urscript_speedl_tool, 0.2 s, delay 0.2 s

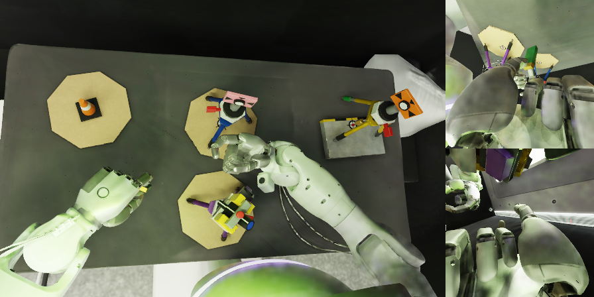R 130 633 74, -65 -56 -51, 75 -37 -54, 41, tips -54 -65 201, -51 -115 199, -29 -73 101, -9 -77 96, 11 -85 87. L -48 710 20, 37 91 18, 26 -29 92, 10, tips -40 87 191, -41 105 191, -23 80 98, -2 81 92, 15 86 84. Camera 857, 19 97 16, 98 -19 0

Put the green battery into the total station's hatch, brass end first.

speedl(in_tool([0.000, 0.000, 0.000, 0.00, 0.00, 0.00]), a=5) # right
rq_move(134) # right
set_thumb([0.000, 0.000, 0.000]) # right
set_index([0.000, 0.000, 0.000]) # right
set_middle([0.000, 0.000, 0.000]) # right
set_ring([0.000, 0.000, 0.000]) # right
set_little([0.000, 0.000, 0.000]) # right
speedl(in_tool([-0.265, 0.135, -0.089, -0.72, -0.43, 0.31]), a=5) # left
rq_move(255) # left
set_thumb([0.000, 0.000, 0.000]) # left
set_index([0.000, 0.000, 0.000]) # left
set_middle([0.000, 0.000, 0.000]) # left
set_ring([0.000, 0.000, 0.000]) # left
set_little([0.000, 0.000, 0.000]) # left
